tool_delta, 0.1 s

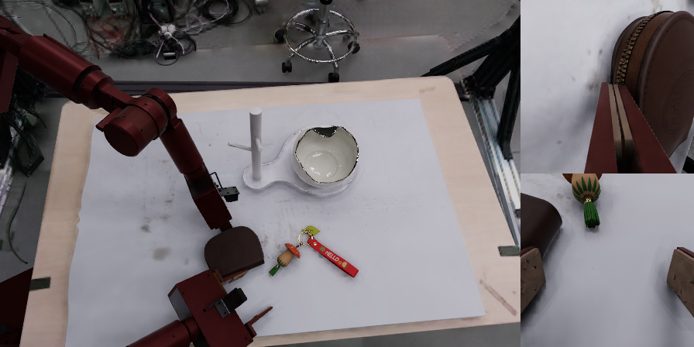R -11 719 92, 68 58 46, 56 0 -83, 74. L -66 714 220, 33 84 -43, 34 -53 -77, 0. Camera 736, 0 90 43, 100 -1 0

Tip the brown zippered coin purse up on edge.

R500499500500500500501 L501507492492500498513
